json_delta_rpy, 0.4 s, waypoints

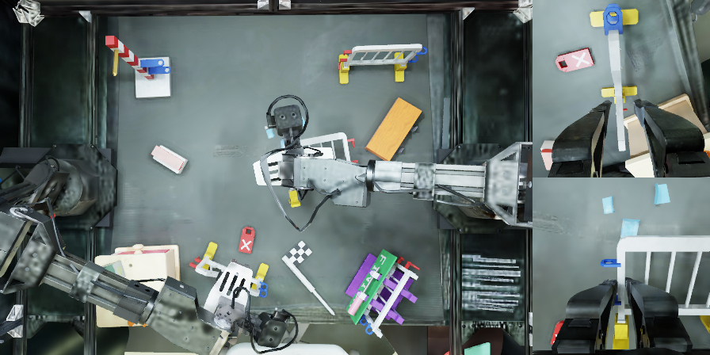R 47 -36 88, 12 8 -99, 19 -98 -6, 7. L -194 90 134, 3 3 -100, -92 39 -2, 21. Camera 8 -8 853, 2 3 -100, 0 -100 -3

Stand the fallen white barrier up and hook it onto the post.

{"right": {"position": {"x": -6.4, "y": -23.7, "z": 16.3}, "rotation": {"roll": -0.1, "pitch": -10.9, "yaw": 15.1}, "grip": 0.00}, "left": {"position": {"x": 6.8, "y": -6.8, "z": 8.7}, "rotation": {"roll": -1.8, "pitch": -1.0, "yaw": -1.2}, "grip": 0.51}}
